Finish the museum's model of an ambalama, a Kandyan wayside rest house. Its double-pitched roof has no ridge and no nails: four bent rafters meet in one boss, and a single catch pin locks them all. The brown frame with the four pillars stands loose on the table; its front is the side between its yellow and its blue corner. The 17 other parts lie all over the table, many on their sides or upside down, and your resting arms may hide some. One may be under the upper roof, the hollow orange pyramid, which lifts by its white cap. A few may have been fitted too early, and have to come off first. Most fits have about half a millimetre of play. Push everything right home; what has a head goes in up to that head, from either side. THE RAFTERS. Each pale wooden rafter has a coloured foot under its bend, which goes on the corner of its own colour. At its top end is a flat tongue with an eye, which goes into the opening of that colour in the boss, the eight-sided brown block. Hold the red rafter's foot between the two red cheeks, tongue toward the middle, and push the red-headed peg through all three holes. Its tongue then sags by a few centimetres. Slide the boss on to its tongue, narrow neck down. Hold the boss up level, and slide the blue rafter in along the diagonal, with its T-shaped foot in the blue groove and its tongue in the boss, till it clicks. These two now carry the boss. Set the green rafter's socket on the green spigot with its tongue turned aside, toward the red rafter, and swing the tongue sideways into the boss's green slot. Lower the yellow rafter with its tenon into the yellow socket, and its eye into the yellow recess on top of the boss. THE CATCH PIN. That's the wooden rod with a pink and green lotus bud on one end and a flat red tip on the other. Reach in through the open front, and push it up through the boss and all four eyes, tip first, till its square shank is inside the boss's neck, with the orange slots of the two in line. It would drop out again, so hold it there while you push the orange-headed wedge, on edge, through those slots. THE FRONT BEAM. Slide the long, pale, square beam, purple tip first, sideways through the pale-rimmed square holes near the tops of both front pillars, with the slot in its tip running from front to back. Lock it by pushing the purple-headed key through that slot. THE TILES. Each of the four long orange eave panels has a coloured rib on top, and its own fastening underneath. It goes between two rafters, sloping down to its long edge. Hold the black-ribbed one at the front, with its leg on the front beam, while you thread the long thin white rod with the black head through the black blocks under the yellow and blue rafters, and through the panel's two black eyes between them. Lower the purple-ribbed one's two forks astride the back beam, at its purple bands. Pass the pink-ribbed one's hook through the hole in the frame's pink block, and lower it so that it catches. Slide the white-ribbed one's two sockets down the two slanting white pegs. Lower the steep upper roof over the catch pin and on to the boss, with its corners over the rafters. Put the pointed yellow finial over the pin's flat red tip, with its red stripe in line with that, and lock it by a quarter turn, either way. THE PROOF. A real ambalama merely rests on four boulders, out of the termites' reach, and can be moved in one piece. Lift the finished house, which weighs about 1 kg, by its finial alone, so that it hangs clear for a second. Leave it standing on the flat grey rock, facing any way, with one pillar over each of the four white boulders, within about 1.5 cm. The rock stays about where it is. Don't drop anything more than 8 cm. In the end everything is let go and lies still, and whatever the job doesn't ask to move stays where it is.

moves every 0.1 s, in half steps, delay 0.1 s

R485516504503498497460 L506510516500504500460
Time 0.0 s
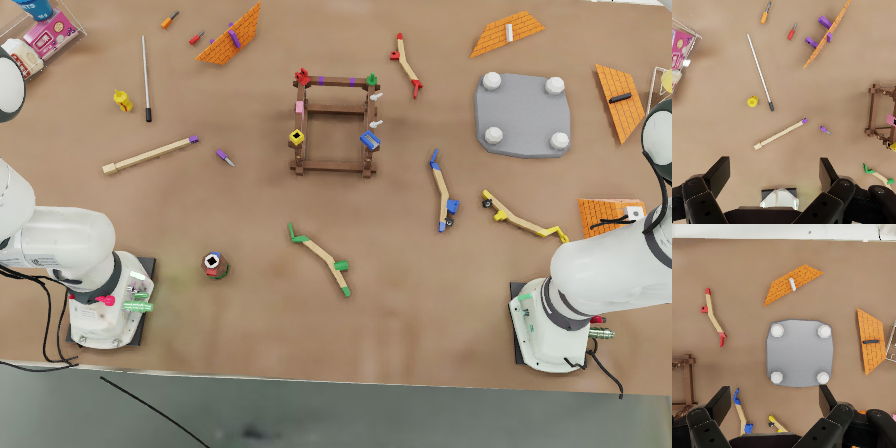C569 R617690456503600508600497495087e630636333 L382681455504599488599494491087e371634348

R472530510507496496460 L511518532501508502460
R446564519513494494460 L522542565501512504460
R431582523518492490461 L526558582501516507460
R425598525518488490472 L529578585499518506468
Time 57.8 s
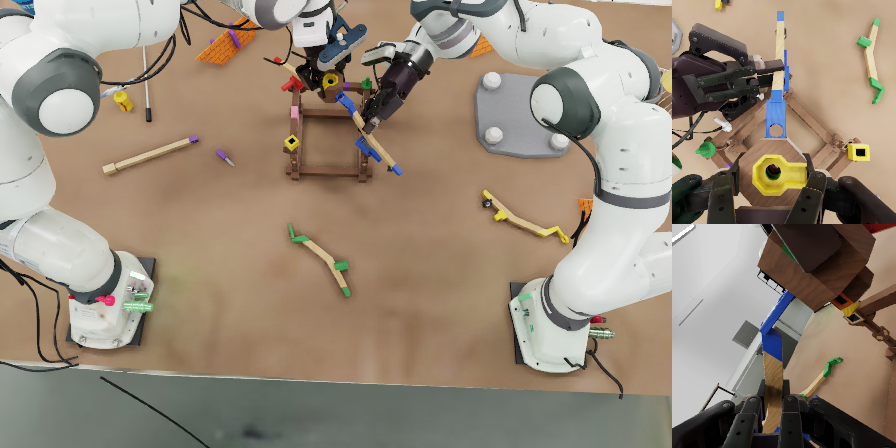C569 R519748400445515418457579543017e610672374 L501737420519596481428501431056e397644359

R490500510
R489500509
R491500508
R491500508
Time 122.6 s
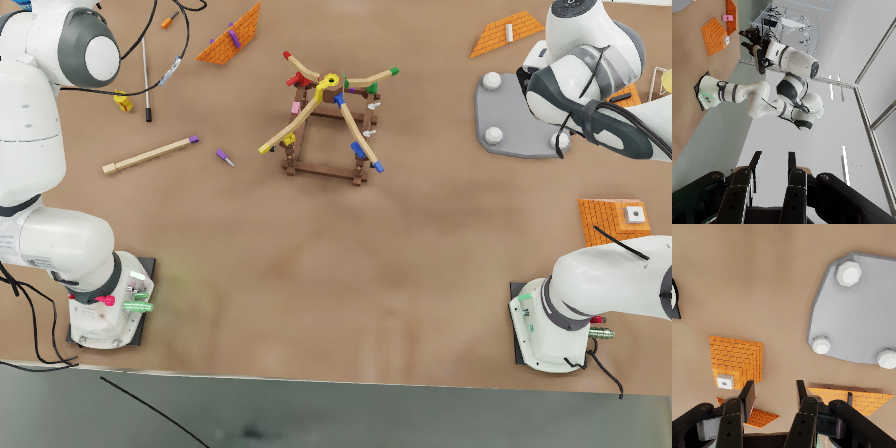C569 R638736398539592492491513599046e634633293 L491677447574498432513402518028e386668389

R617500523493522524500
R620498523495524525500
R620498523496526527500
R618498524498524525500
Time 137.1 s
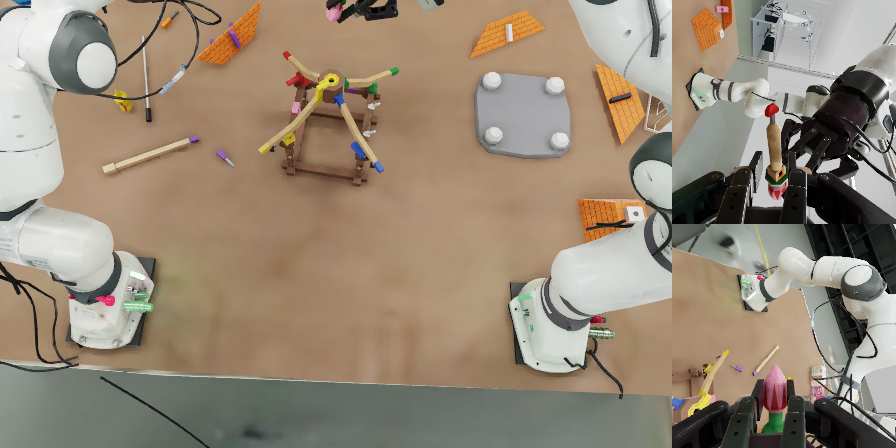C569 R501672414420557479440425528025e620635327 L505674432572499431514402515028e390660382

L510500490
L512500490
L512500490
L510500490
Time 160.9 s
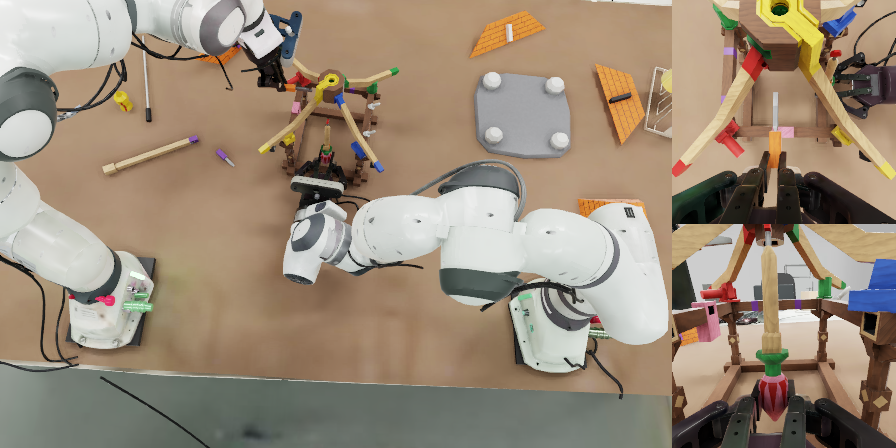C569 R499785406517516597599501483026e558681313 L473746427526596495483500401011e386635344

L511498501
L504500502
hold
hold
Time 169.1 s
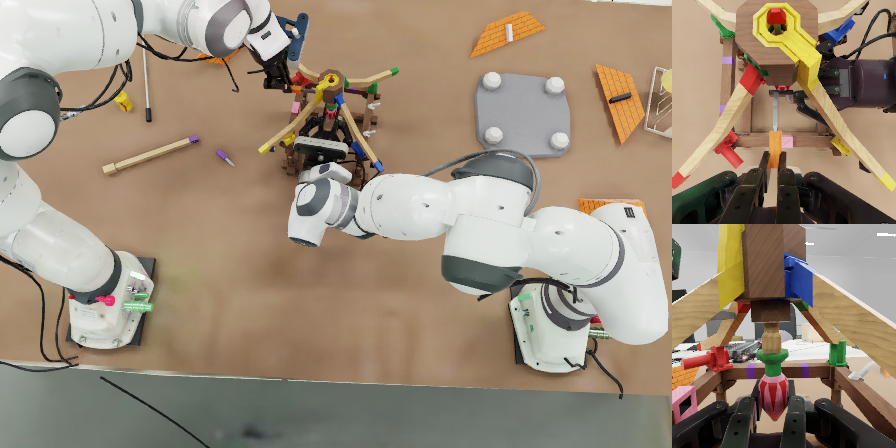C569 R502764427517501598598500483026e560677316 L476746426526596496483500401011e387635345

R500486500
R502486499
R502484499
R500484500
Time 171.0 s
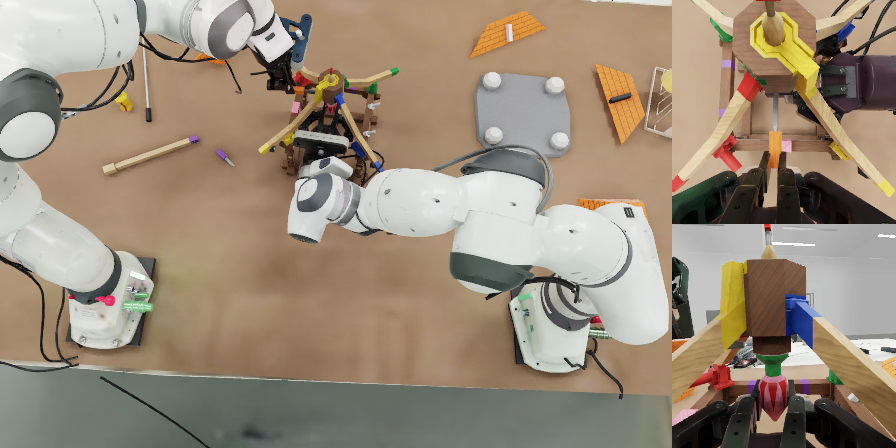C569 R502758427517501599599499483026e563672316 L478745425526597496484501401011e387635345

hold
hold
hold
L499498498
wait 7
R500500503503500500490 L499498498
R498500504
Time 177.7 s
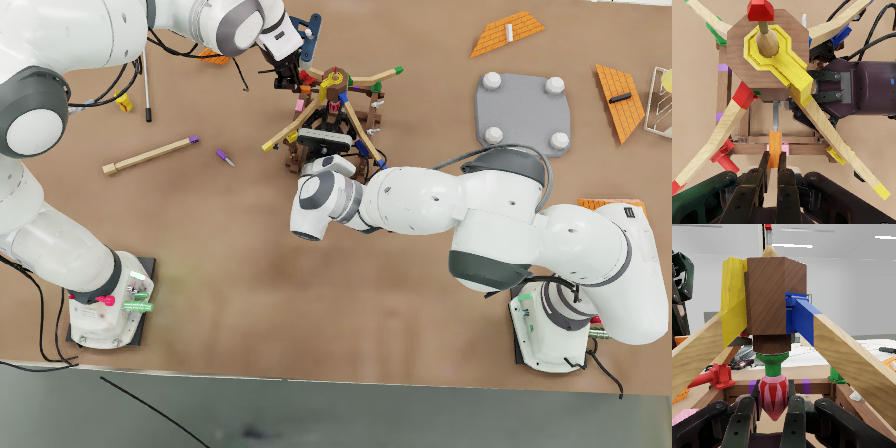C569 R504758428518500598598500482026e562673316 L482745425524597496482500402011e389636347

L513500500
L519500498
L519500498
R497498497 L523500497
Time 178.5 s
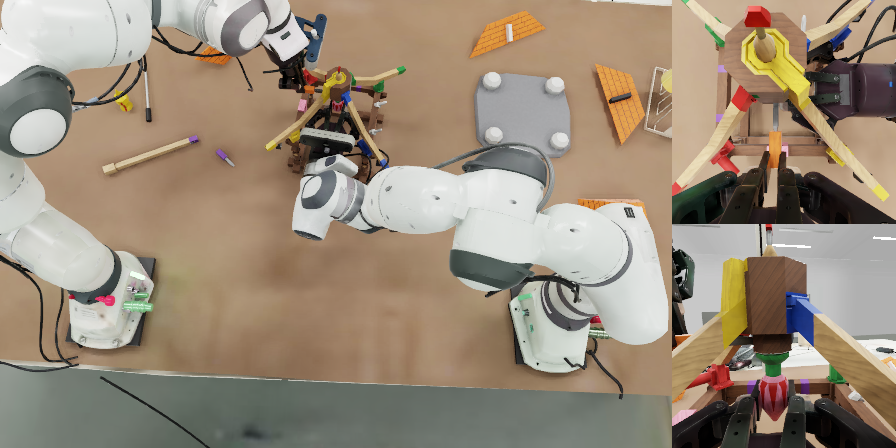C569 R506758429519500598598500481026e563672317 L484745425523597496482500402011e390637348

hold
hold
hold
hold
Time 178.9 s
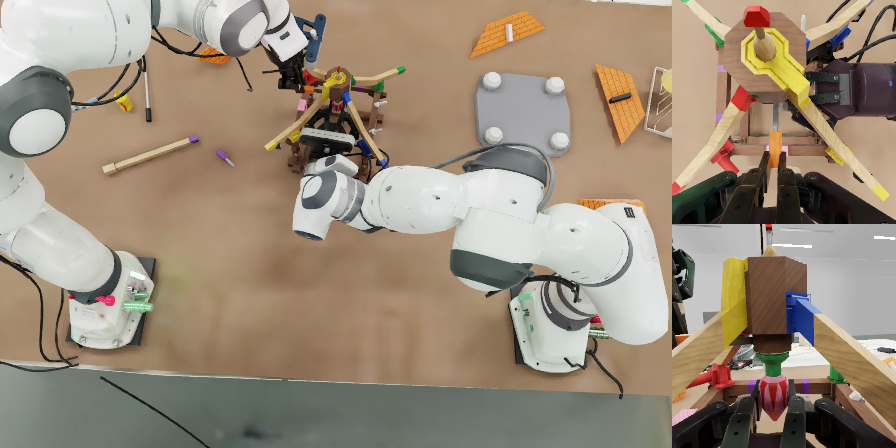C569 R506758429519500598598500481026e563672317 L483745425523597496482501402011e390636347

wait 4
L495502504
R502500499498498501490 L491502508
L491502508
L494500505
hold
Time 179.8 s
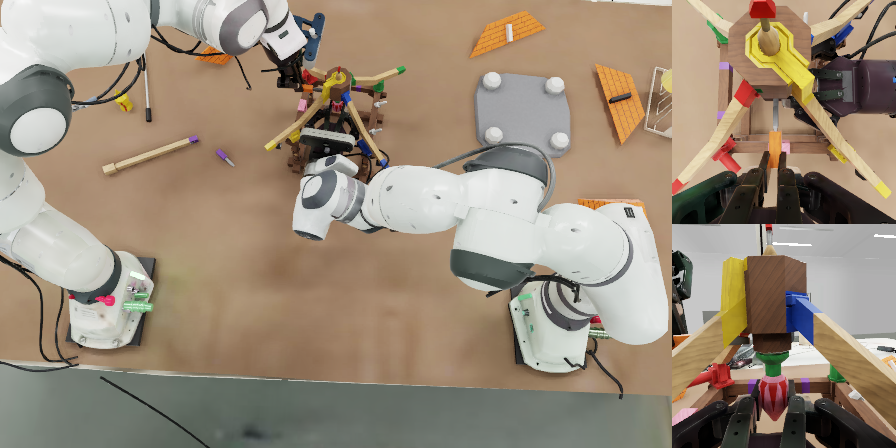C569 R506758428518500598598500482026e563672317 L483745426523597496482501402011e390637348

hold
hold
hold
hold
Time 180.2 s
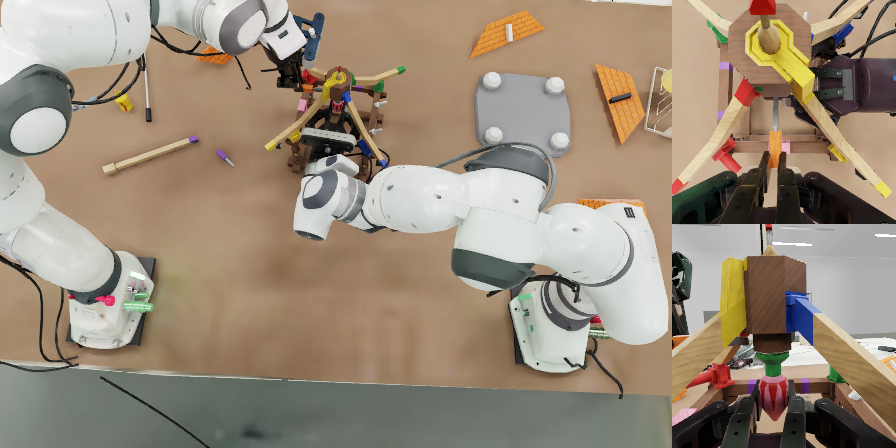C569 R506758428518501598598500482026e563671317 L482745426523597496482501402011e390637348

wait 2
R501498502 L499500498
L502498499499498498490
L506498498
L512498498
L513500497
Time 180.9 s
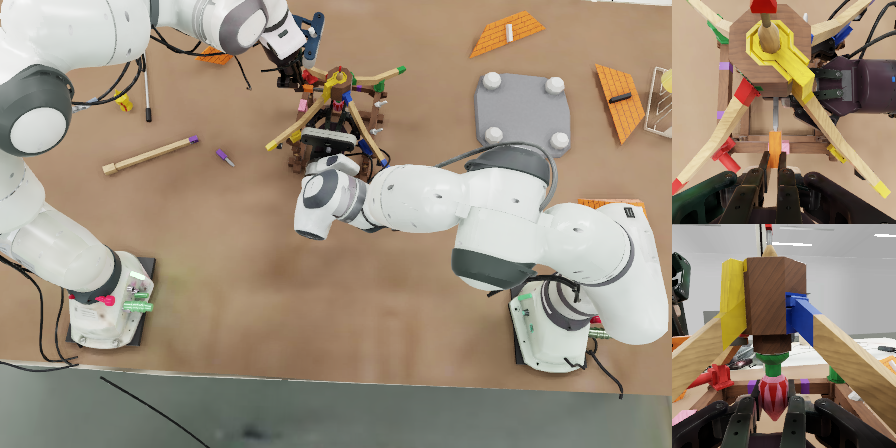C569 R506758429518501598598500482026e563671317 L483745426524597496483500401011e390637348

L514502499
L513502500
L514500499
L519500498
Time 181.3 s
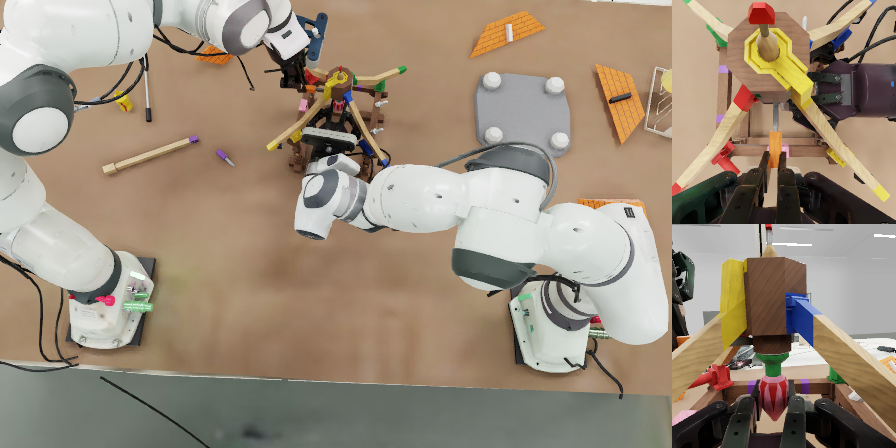C569 R507758429518500598598500482026e563671317 L484745426524597496483500401011e391637348

R496498498 L525500495
R496498498 L526500497
R500500500 L500500500
R500500500500500500490 L500500500500500500490
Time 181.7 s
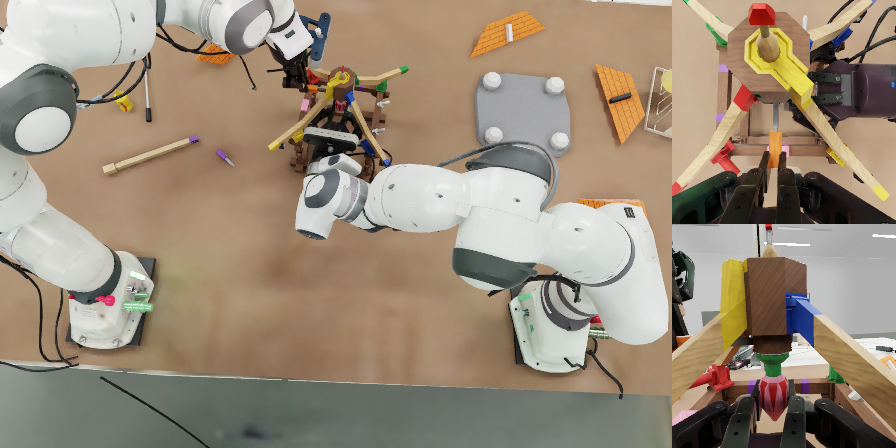C569 R508758429519501598598500481026e564671317 L485745426523597496483500401011e391637349

hold
L504500499
hold
hold
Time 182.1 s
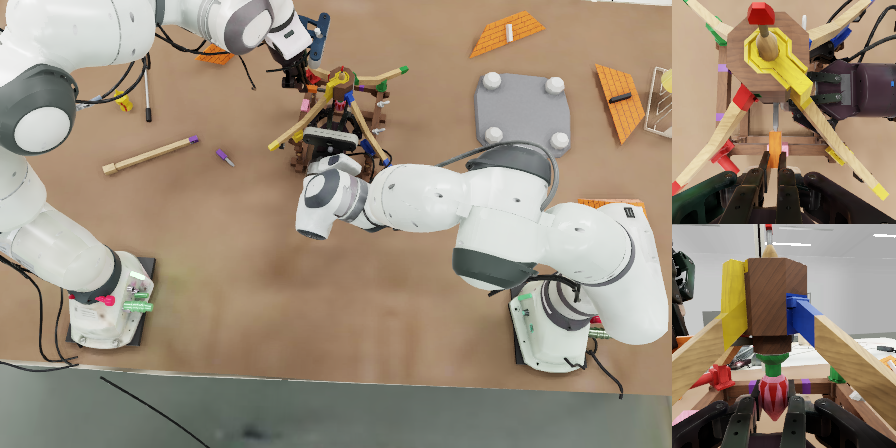C569 R507758429518501598598501482026e564671317 L485745426523597496483500402011e391637349

hold
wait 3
L498498501
L497498503501500502490
L497496503502500506490
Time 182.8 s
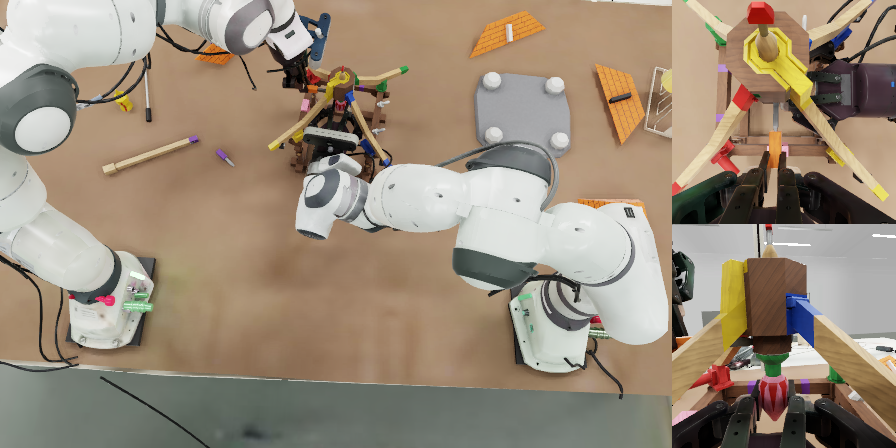C569 R508758429519500598598501481026e564671317 L485745426523597496483500402011e392637349

L498494504503500510490
L500496503501500507490
L498498504
hold
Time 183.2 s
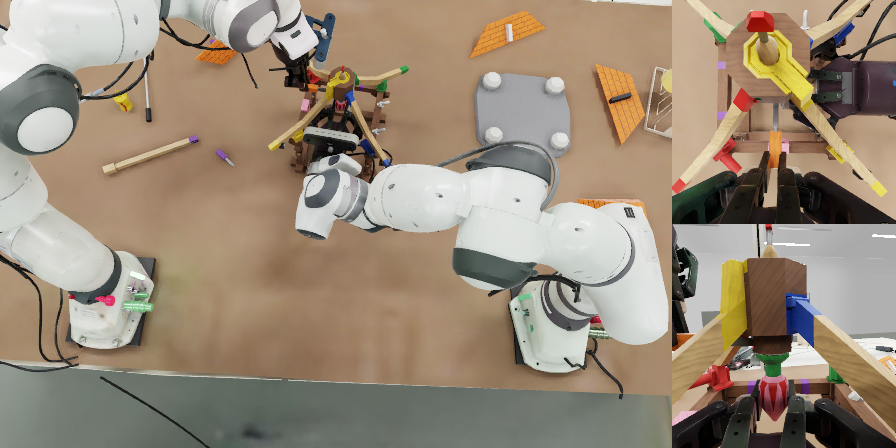C569 R508758429519500598598501481026e564671317 L486744426518598497483500402011e392638349

hold
hold
hold
hold
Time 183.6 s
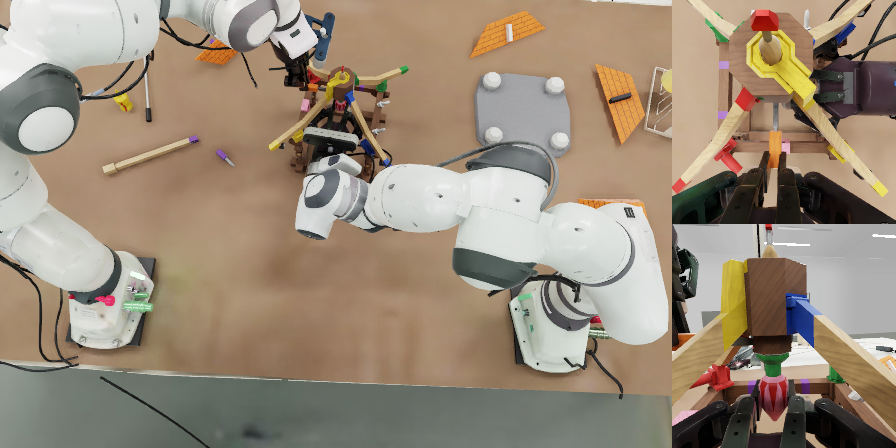C569 R508758429519500598598500481026e564671317 L485744426519598497483500402011e392638349

hold
L502500499
L503502497
L509502498
L513502497
L517502499
L520502496
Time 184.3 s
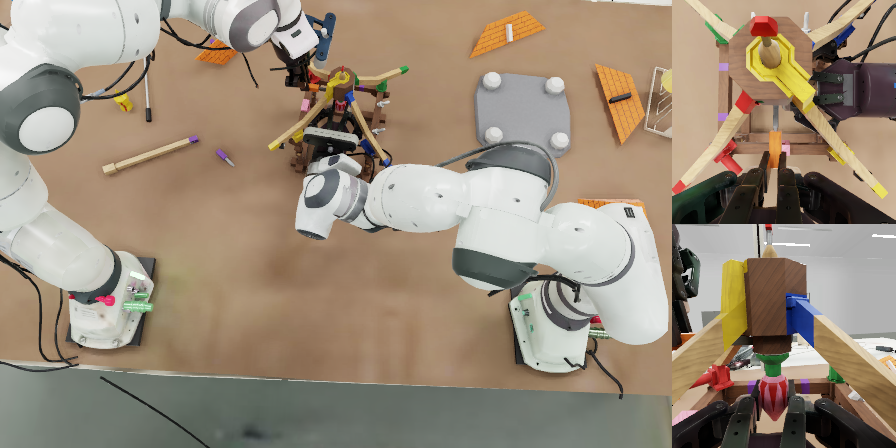C569 R508758429519500598598500481026e564671317 L487744426519598497483500402011e393638350

L516502497
L516502497
L516502497
L516500497
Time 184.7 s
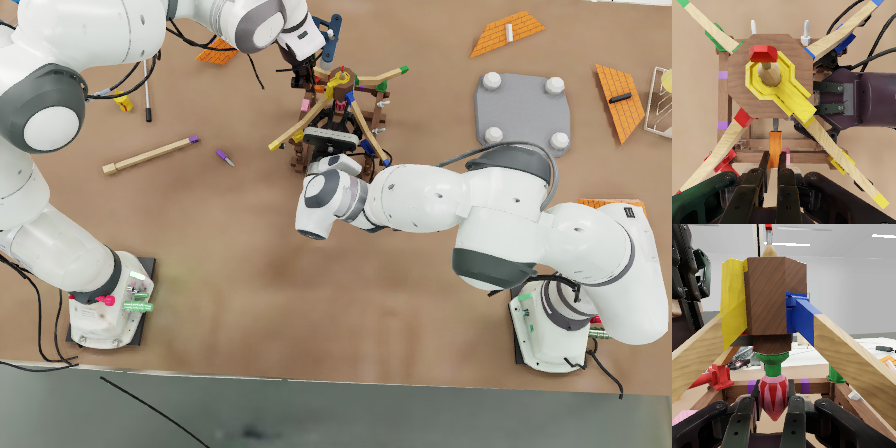C569 R508758429519500598598500481026e564671317 L490744425519598497483500402011e394639350

L514500499
L514502499
L517502496
L520502496
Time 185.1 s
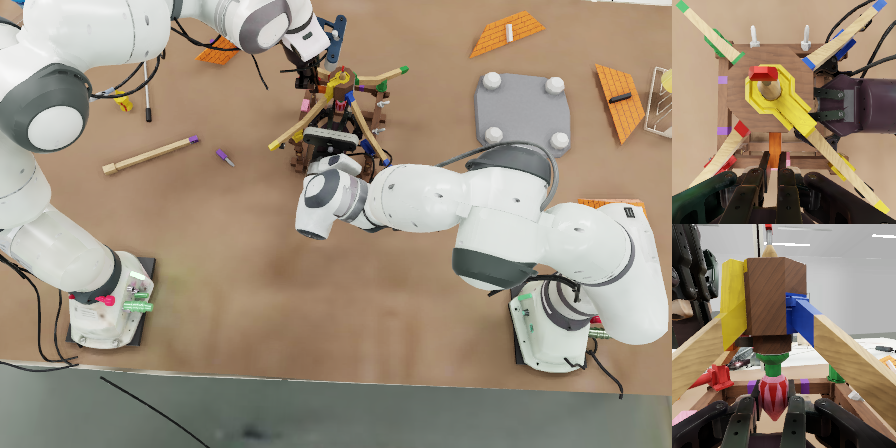C569 R508758429519500598598501481026e564671317 L492744425519598497483500402011e395639351

L522502495
L525502495
L523502494
L519502498
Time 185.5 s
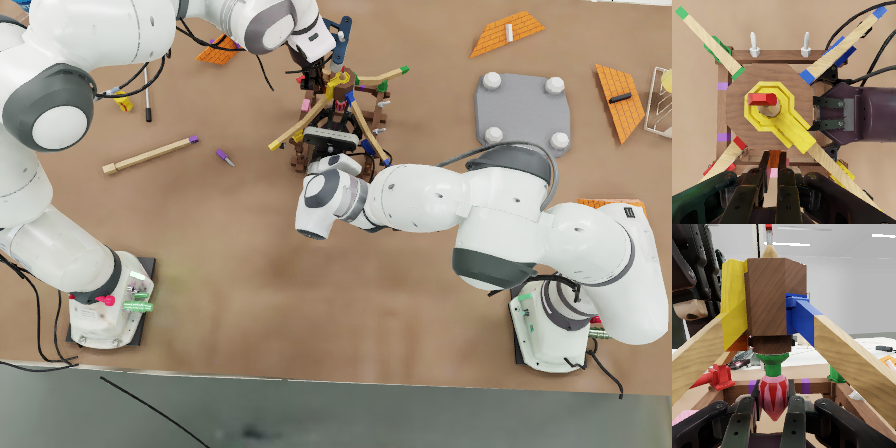C569 R508758429519501598598501481026e564671317 L495744425519598497483500402011e396640352

L512502498
L509502498
L509502498
L509502498
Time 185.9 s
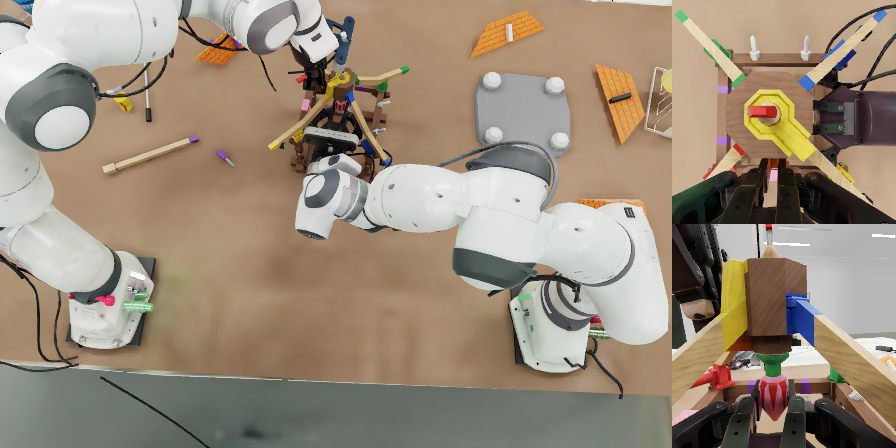C569 R508758429519501598598501481026e564671317 L496744424519598497483500402011e397641352

L509502498
L500500500
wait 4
R500500500500500500514 L500500500500500500514
R500500500500500500506 L500500500500500500510
R500500500500500500506 L500500500500500500509
hold
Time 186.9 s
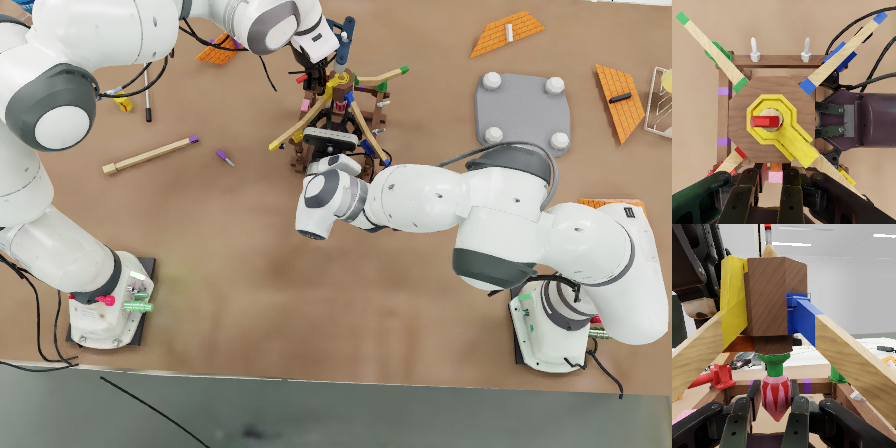C569 R507758429518501598598500482032e564671317 L496744424519598497483500402020e397641352

hold
hold
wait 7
R500512500 L498488501
R500526500 L496476501
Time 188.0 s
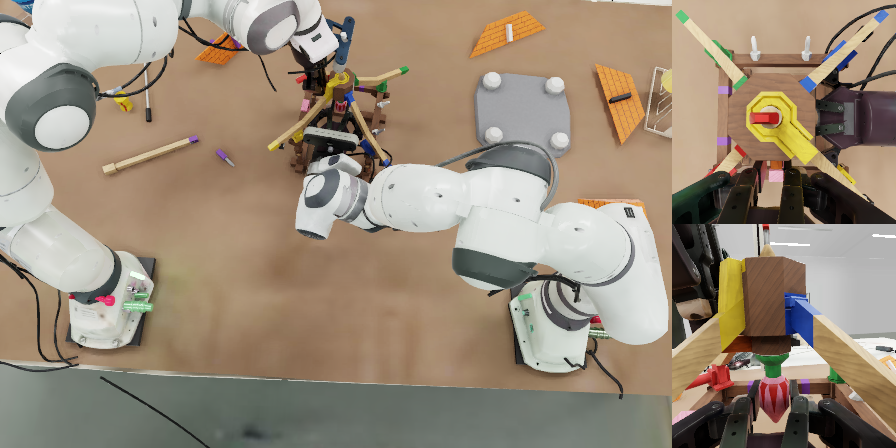C569 R508758429519501598598500481032e563671317 L496744425518598497483500402020e397640352

R498536501 L493464501
R497536503 L492460499
R497536503 L492456499
R498542501 L492450499
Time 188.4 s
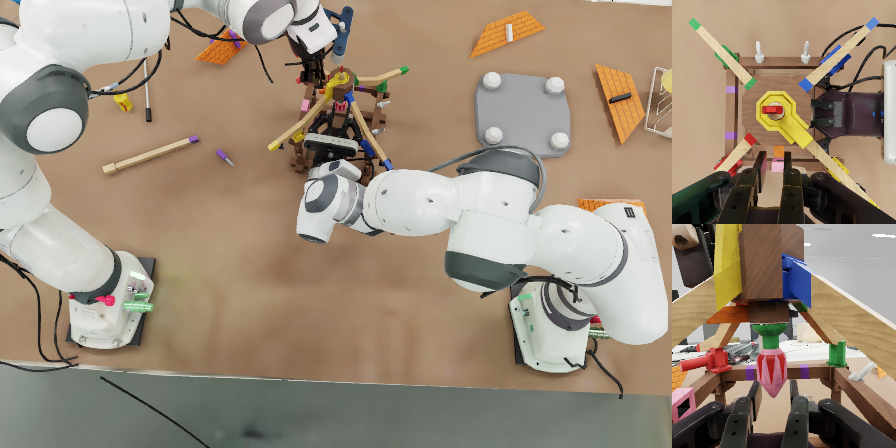C569 R508765428519500598598500481032e561676317 L494737425518598497483500401020e395639350

R497550503 L490450500
R497554503 L493454501
R493544488 L497478500
R491532471 L500496497
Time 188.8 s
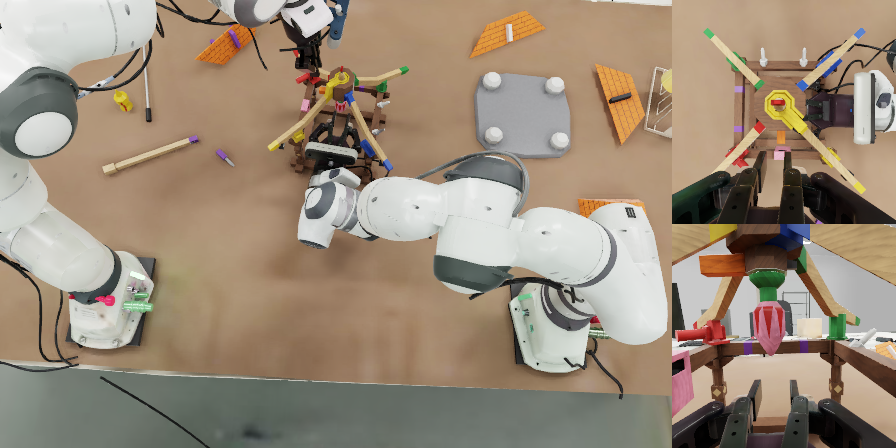C569 R508775428519501598598500481032e558682317 L492727425518598497483500401020e393637348

R487512446 L500504497
R486502436
R488496438
R491494445
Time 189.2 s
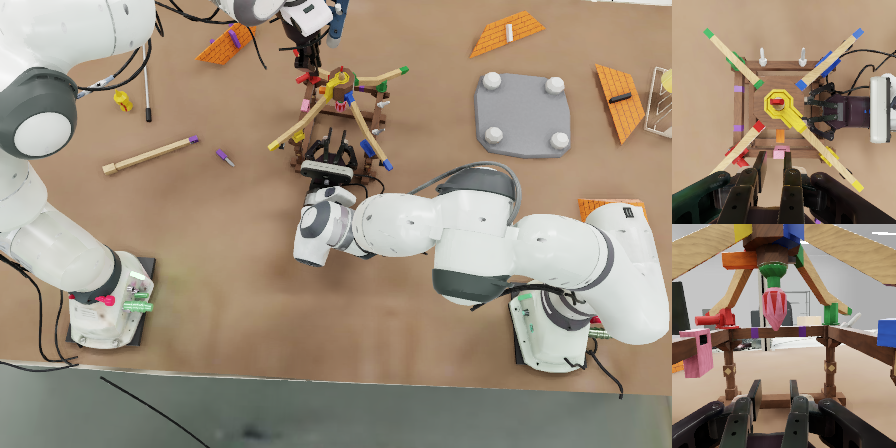C569 R505778417519500598598500481032e557684313 L492727425518598497483500401020e393637348

R493494454
R493494454
R493492457
R494494464
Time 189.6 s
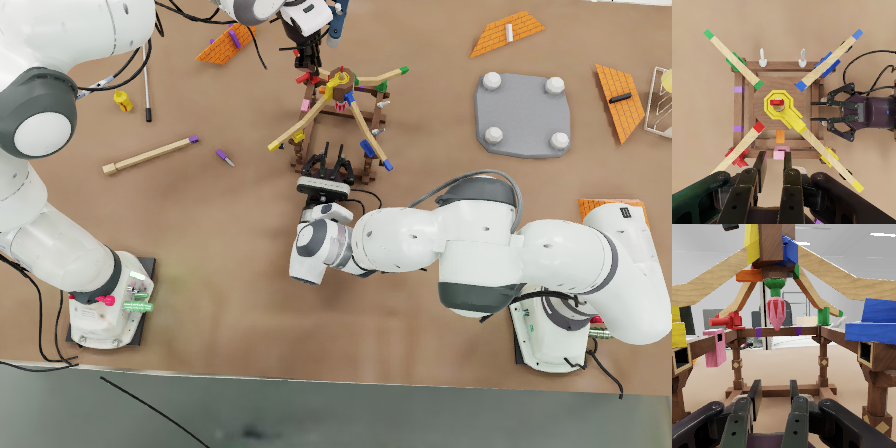C569 R503777406519500598598500481032e557682309 L492727425518598497483500402020e393637348

R497496474
R498498488
R498496488
R497496487
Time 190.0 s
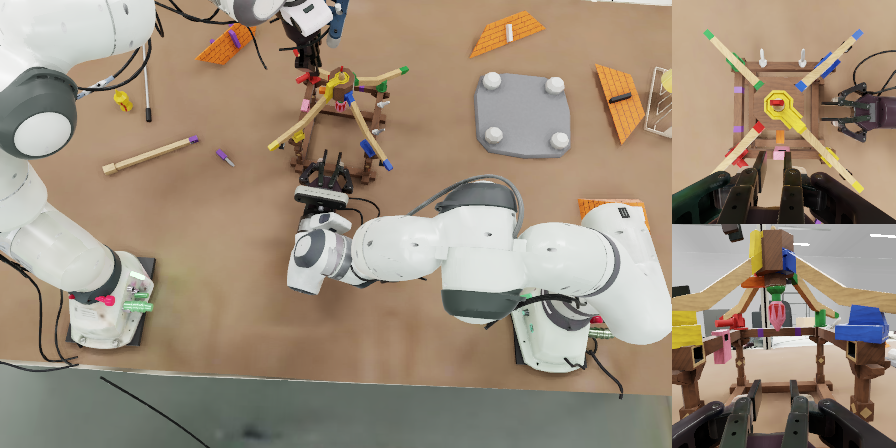C569 R502776402519500598598500481032e557682307 L492727425518598497483500402020e393637348

R496498483
R497498484
R498498488
R498496488
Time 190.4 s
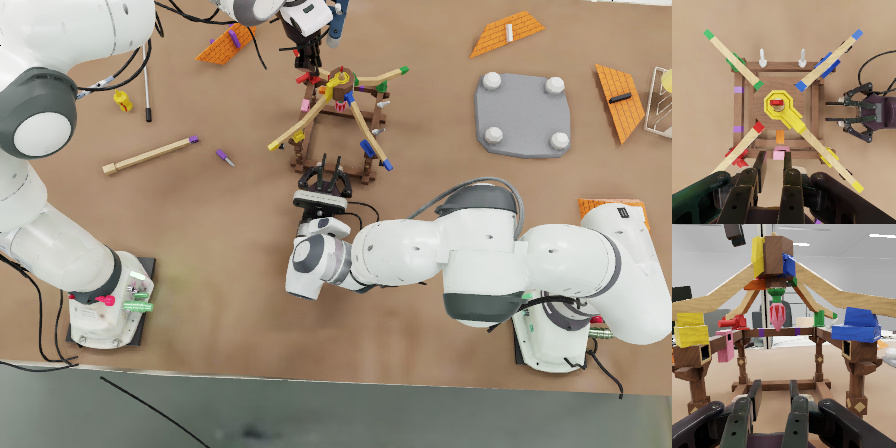C569 R502776399519500598598500481032e558681305 L492727425518598497483500402020e393637348

R498498488
R499498493
hold
hold
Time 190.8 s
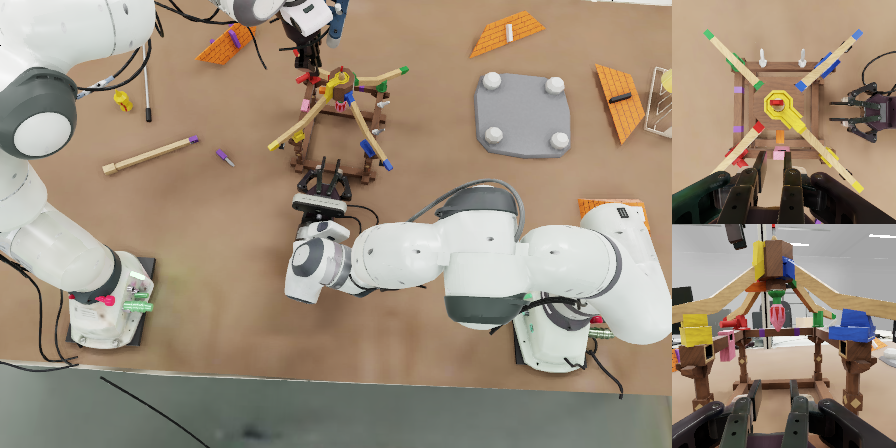C569 R502776396519500598598500481032e558681305 L492727425518598497483500402020e393637348

hold
R507478505494498502500 L480506498500496503513
R512458508489494506500 L459510497499492506513
R520416512476488512500 L417520496499486511511
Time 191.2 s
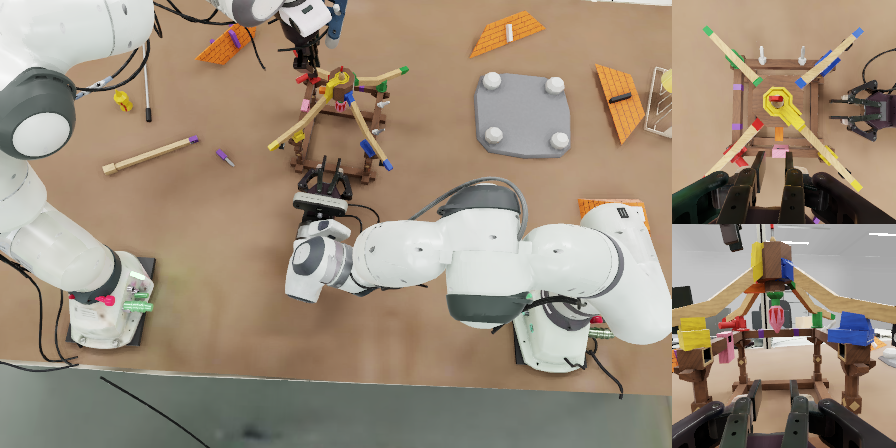C569 R502773397518503598598501482032e561676305 L490728425517598497485499401027e391637347

R527392511467482517500 L392526495500482516500
R518380506458478519500 L379538491500480518500
R504386502457476520500 L386542490498480517500
R470400501455476521500 L390550492498480517500
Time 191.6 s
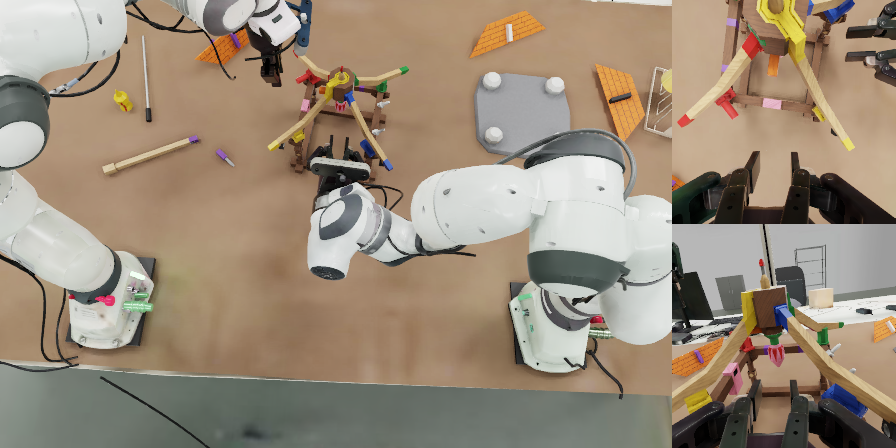C569 R505750398504529596599511492032e584649310 L468734423507600497498497400034e385633341

R450410502452476521500 L391552496500480516500
R431420513452478521500 L392558495500482516500
R424426524455480521500 L394560494500482516500
R429442533463482518500 L398566496500482516500
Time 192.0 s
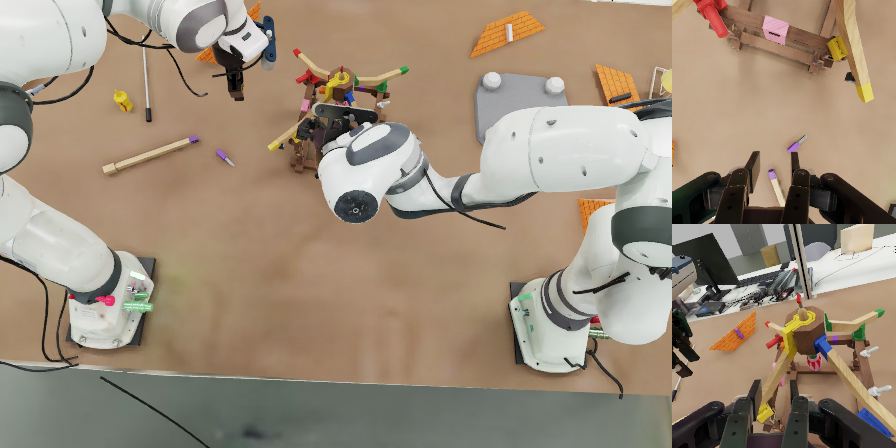C569 R496732399484555582597525502032e605637315 L447744422497600496511496401034e381632337

R438452535469484513500 L401568496501482514500
R454464538472486510500 L402572495501482514500
R458468540475488510500 L404574496500484513500
R470472543478488511500 L408576498499484514500
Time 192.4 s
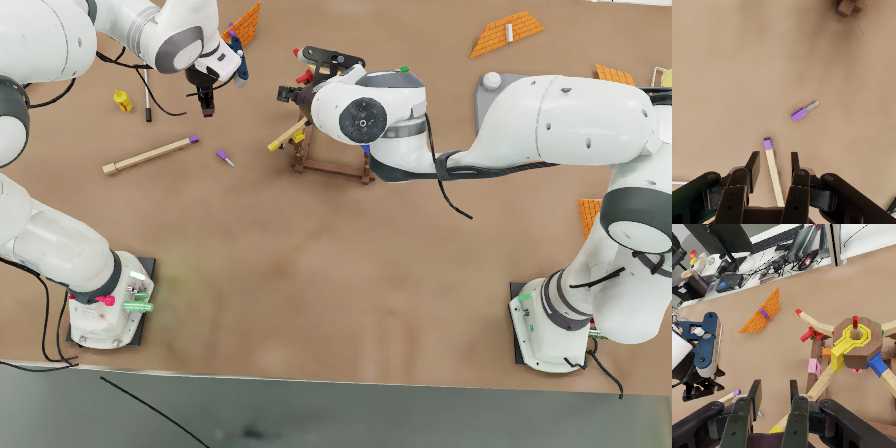C569 R484721406468571563593537505032e605637319 L425759420486599494526497403034e379632337

R475476542479488509500 L411580498499484514500
R480480545479488509500 L425572500500488513500
R483482548479490509500 L438562500502490509500
R486486543482490507500 L457542502501492507500
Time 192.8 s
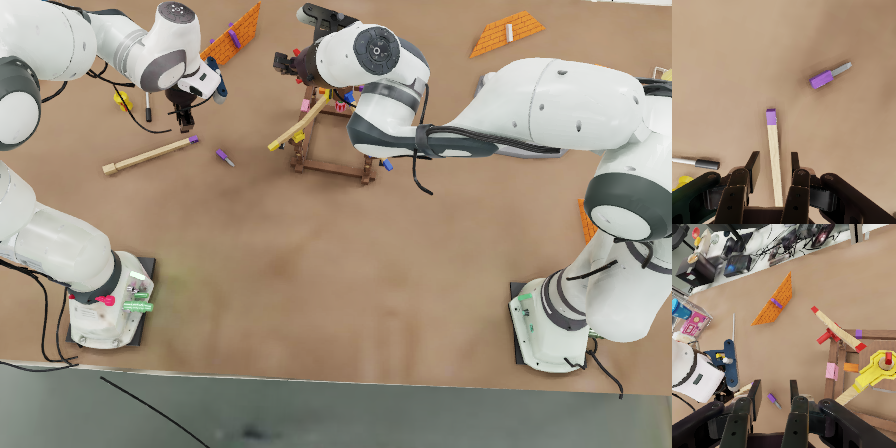C569 R479715417457577547589546506032e603639324 L405777419478597490537499407034e379633344

R488488539484490506500 L468530503501494504500
R490490526488494505500 L488514505
R494494521493496504500 L495504504
R495500507
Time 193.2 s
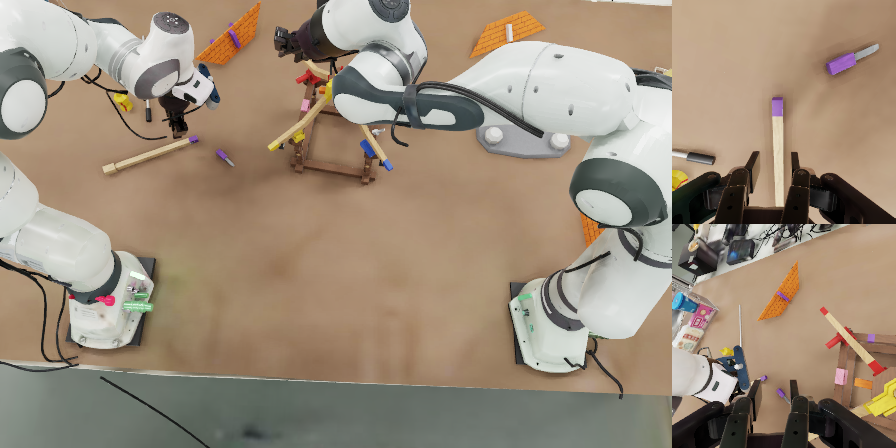C569 R478712424452579537586550505032e601641329 L399782419476596490541500409034e379634348

R497502503
hold
hold
hold
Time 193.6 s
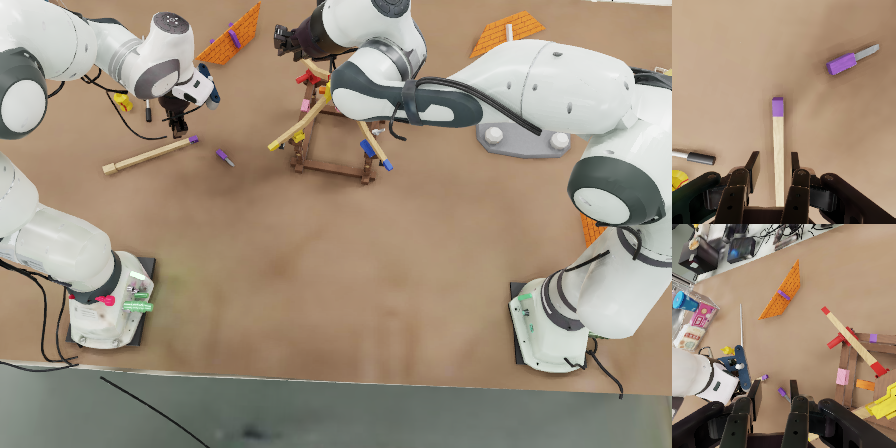C569 R477712425451579536586551505032e600642329 L399782419476596490541501409034e379634348

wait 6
L495530497
L486558493503500500500
L488562495
L487548497503500500500
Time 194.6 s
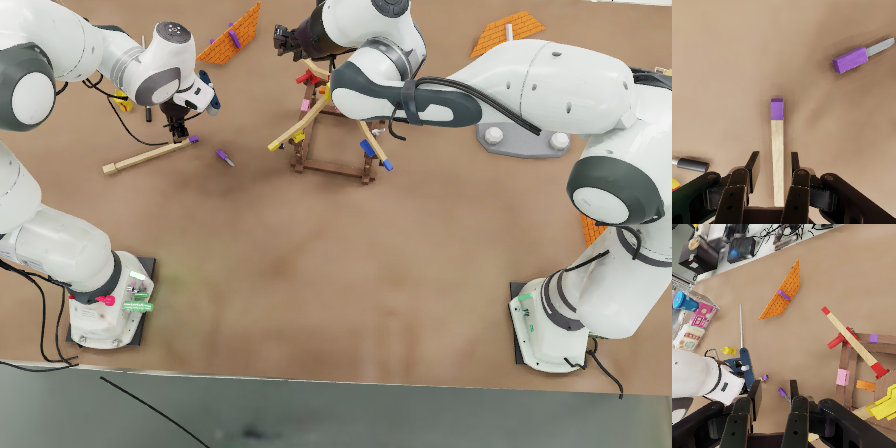C569 R477712425451579536586551505032e600642329 L398789418475596490541501409034e381636352

L487540500
L490540498
L495532497
L497508500503502500466
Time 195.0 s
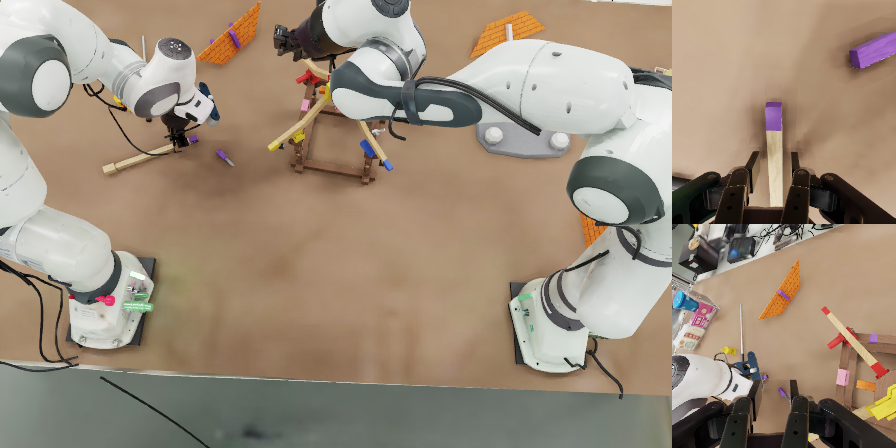C569 R477712425451579536586551505032e600642329 L395798417474596491541502409034e383640359

L498498501503502500466
L500498500502500499469
L502498499500500497479
L500498497500500497486
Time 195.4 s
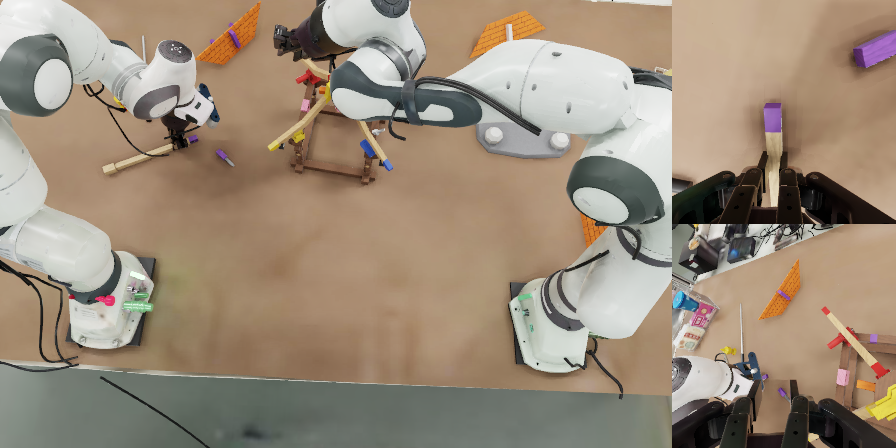C569 R477712425451579536586551505032e600642329 L395799417474596492540503408013e383640359

L500498497500500500486
L502498499500500500486
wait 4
L499490498
L499480498
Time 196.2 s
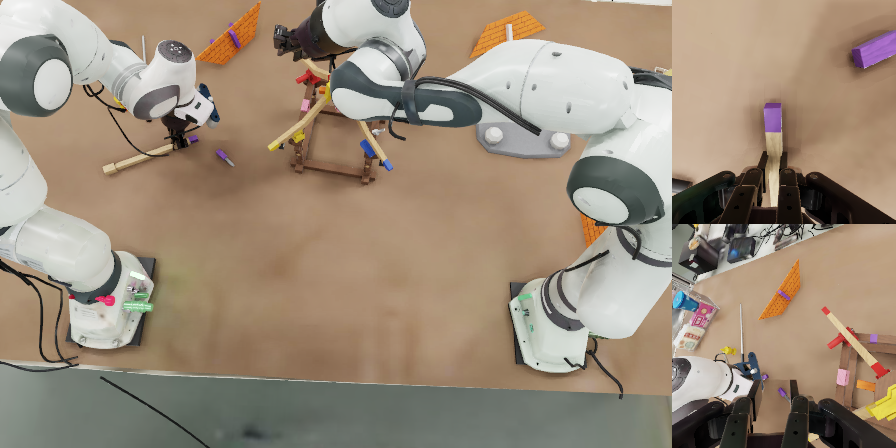C569 R477712425451579536586551505032e600642329 L395798417474596492540503408013e383640359

L499460498
L500448497
L500438497
L500436497
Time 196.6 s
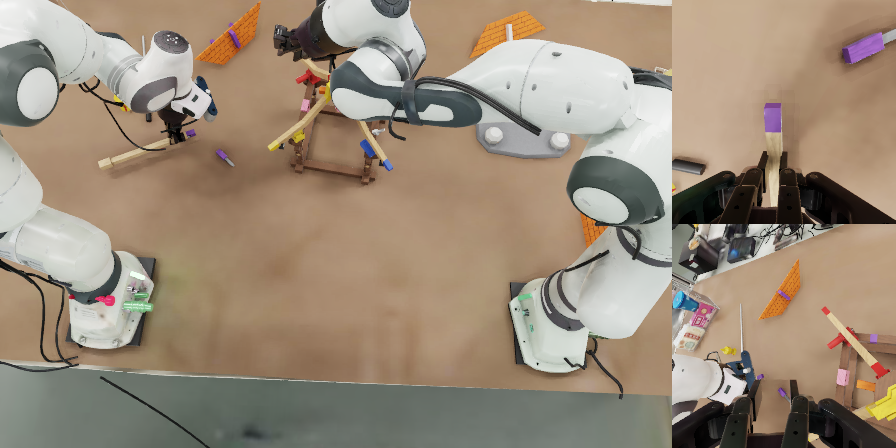C569 R477712425451579536586551505032e600642329 L395790418474596492540504408013e380636353

L500462497
L499490496
L500508497
L501504502
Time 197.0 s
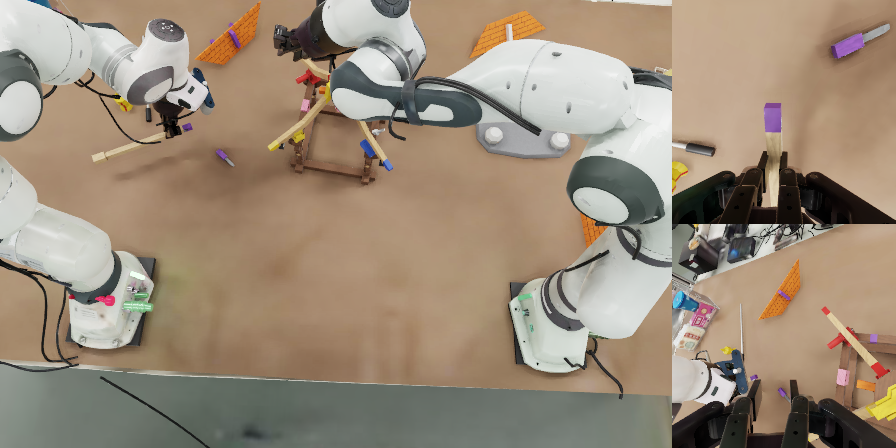C569 R477712425451579536586551505032e600642329 L395783417474596492540503408013e378634346

hold
hold
hold
R494506502 L507498505496492495490
R489514506 L515496511492484494490
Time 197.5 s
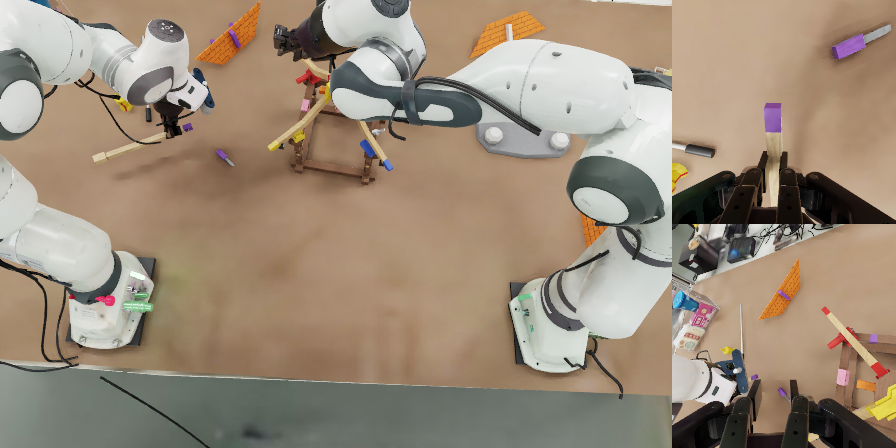C569 R477712425451579536586551505032e600642330 L395783417475596491541503409013e379634348

R483524511 L527488524483472488490
R482526512 L541486531476462486490
R485520510 L546482537473458483490
R489512506 L543482537473458483490
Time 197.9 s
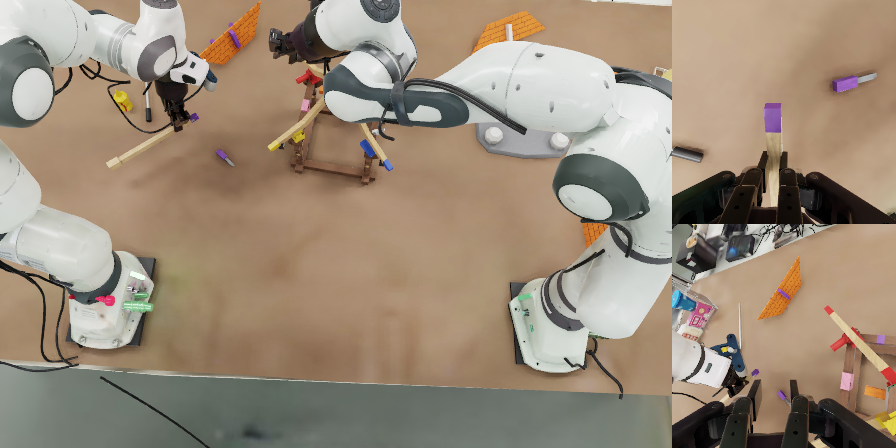C569 R474717427451579536586551505032e597644332 L402781422487596475561488422013e380637354

R497504503 L545482536475456482490
L545482536473456483490
L545482536473458483490
L545482536476458483490
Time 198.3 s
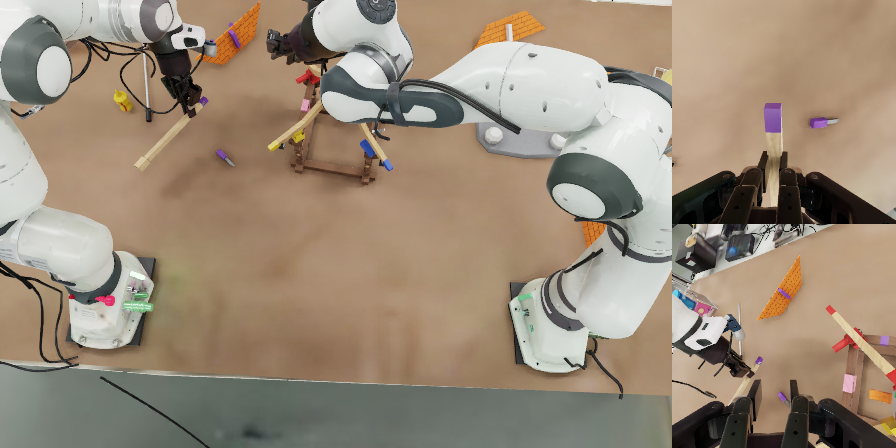C569 R473718427451579536586551505032e595645332 L410777428508591458578469446013e380642364

L543482537476458483490
L545482536474458485490
L546482537473456483490
L545482538476456483490
